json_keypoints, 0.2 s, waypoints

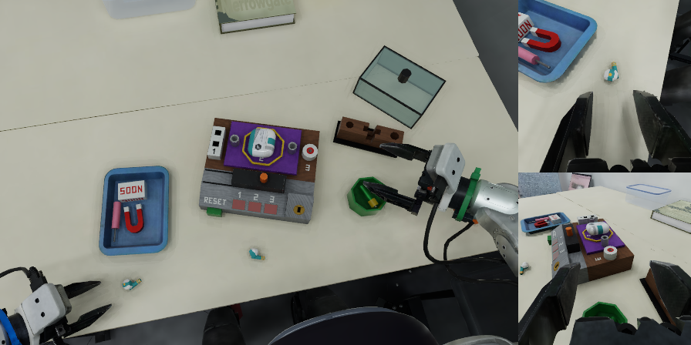R 273 -190 126, 63 73 -25, 76 -65 0, 62. L 193 283 37, 26 -75 -61, -95 -32 -1, 34. Camera 104 41 686, 34 -8 -94, -23 -97 0
{"right": {"points": [197.2, -277.5, 156.6, 242.2, -163.0, 126.0, 304.2, -216.7, 126.1]}, "left": {"points": [161.6, 372.3, 110.0, 166.7, 274.0, 36.1, 218.4, 291.2, 36.9]}}

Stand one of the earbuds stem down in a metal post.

{"right": {"points": [197.3, -277.4, 156.8, 242.5, -163.0, 126.1, 304.2, -216.5, 126.3]}, "left": {"points": [161.4, 370.0, 107.9, 165.4, 271.6, 34.0, 218.1, 289.0, 34.6]}}
